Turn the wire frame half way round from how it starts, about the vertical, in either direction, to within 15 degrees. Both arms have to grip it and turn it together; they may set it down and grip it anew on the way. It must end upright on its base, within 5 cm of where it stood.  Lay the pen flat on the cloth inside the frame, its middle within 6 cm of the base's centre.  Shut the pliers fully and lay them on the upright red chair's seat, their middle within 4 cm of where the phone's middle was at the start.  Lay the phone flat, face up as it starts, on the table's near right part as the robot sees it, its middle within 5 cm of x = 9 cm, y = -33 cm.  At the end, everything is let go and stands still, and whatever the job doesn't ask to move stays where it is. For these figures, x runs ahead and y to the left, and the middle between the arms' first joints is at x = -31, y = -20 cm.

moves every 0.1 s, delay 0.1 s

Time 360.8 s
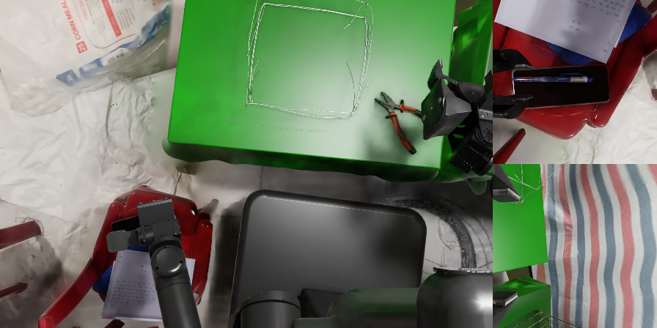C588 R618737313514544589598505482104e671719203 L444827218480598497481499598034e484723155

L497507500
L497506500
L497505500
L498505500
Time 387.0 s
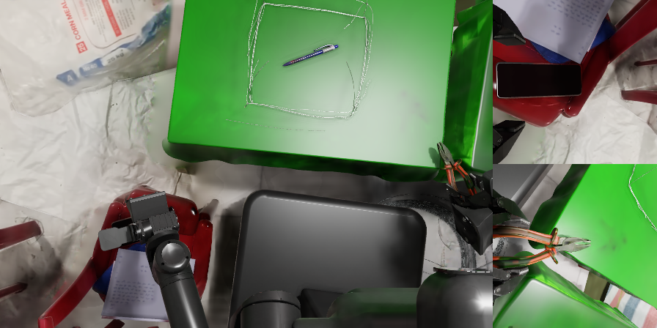C588 R635783250482583553592495539053e657713144 L435818220466594491474500597096e487725156

L493524496
L493523499
L494521498
L495516499e492501510
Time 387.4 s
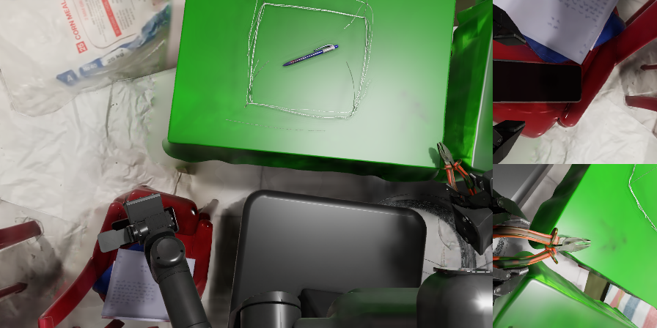C588 R635783250482583553592495539053e657713144 L432828218467594490471500596096e487727162

L496513500e492500508
L497510500
L499508499
L498506500
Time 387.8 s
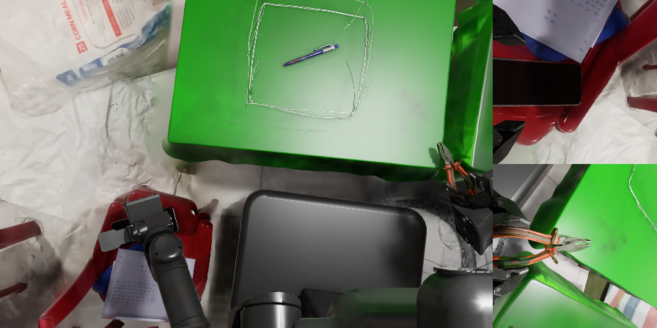C588 R635783250482583553592495539053e657713144 L431834217467594490471500596096e485727165

L498506501
L498505501
L498505501
L497506501
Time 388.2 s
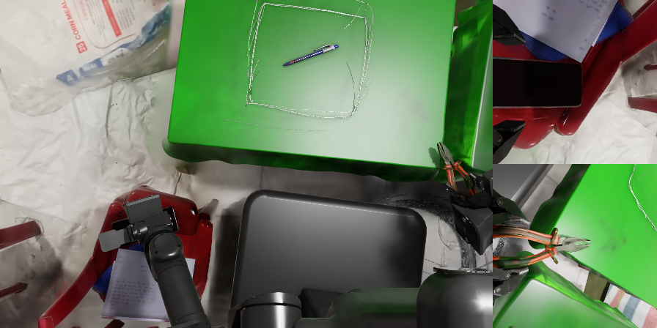C588 R635783250482583553592495539053e657713144 L430836217468594490471500596096e485728167

L498504501
hold
hold
hold
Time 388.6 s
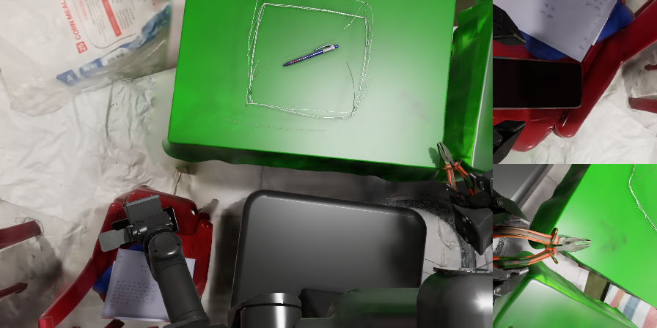C588 R635783250482583553592495539053e657713144 L430837217468594490471500596096e484728168

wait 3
L499503500
L498506499
L498508499500501500500
L497508499
L497508498
